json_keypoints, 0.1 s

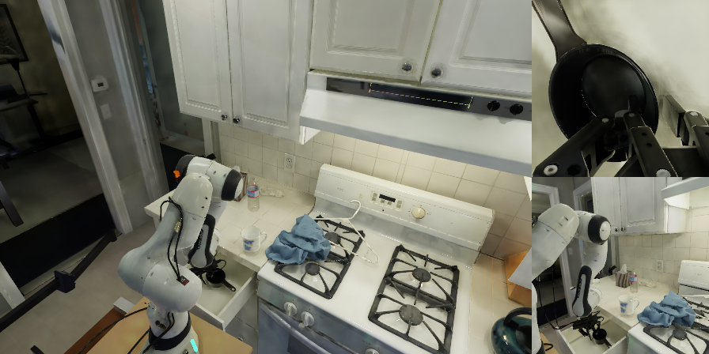R 355 165 -154, 12 -15 -98, -76 62 -19, 25. Camera -342 -504 980, 76 39 -52, 46 -89 0
{"arm": {"points": [340.4, 183.3, -36.2, 372.3, 151.1, -149.6, 338.2, 179.3, -158.2]}}

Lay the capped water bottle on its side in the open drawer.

{"arm": {"points": [336.0, 186.9, 35.9, 368.9, 154.6, -77.2, 335.2, 183.6, -86.2]}}
